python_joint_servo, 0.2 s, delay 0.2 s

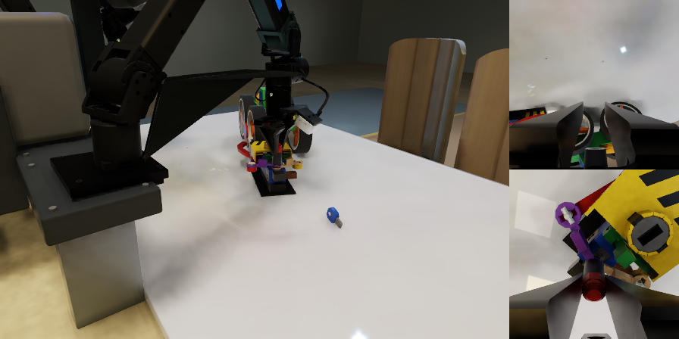R joints 19 134 88 -44 3 91, 389 -123 105, -2 -3 -100, 96 29 -3, 20. L joints 10 64 29 -28 6 34, 248 278 224, 43 0 -90, 41 89 19, 23. Camera -146 -737 383, 56 74 -37, 79 -61 0
right.servo_j([0.337, 2.333, 1.528, -0.767, 0.054, 1.597])
right.gripper.move(0.020)
left.servo_j([0.180, 1.119, 0.512, -0.485, 0.101, 0.596])
left.gripper.move(0.023)

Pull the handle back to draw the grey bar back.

right.servo_j([0.321, 2.297, 1.448, -0.635, -0.026, 1.576])
right.gripper.move(0.008)
left.gripper.move(0.022)
